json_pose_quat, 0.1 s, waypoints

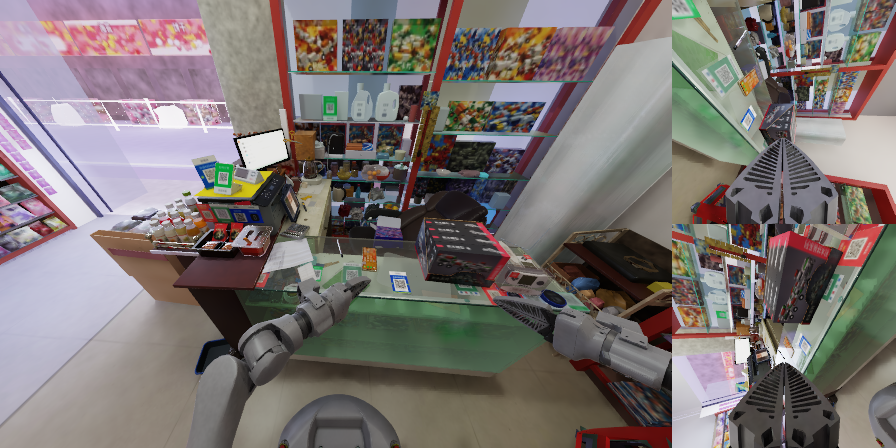R 370 -444 257, 81 42 -41, -36 -19 -91, 0. L 438 -74 255, 67 -70 -24, 16 -18 97, 0. Base. Camera 63 23 743, 81 0 -58, 0 -100 1
{"right": {"position": [0.370, -0.444, 0.257], "rotation": [0.465, -0.717, 0.436, -0.283], "gripper": 0.000}, "left": {"position": [0.438, -0.074, 0.255], "rotation": [0.571, 0.733, 0.290, 0.230], "gripper": 0.000}, "base": [0.000, 0.000, 0.000]}

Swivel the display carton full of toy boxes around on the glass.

{"right": {"position": [0.369, -0.444, 0.257], "rotation": [0.462, -0.721, 0.432, -0.282]}, "left": {"position": [0.438, -0.074, 0.254], "rotation": [0.567, 0.737, 0.287, 0.231]}, "base": [0.012, -0.014, 0.000]}
